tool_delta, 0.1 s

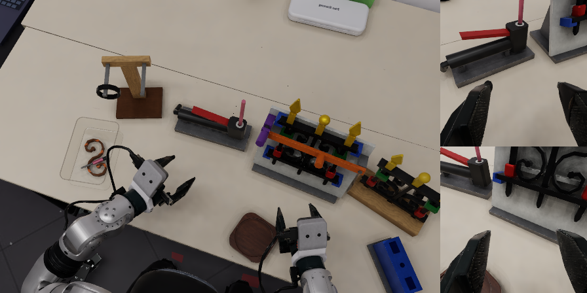R 149 815 173, -11 35 93, 99 0 12, 59. L -81 813 257, 68 35 65, 69 0 -72, 60. Camera 922, 0 93 36, 100 0 0

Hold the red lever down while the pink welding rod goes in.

done
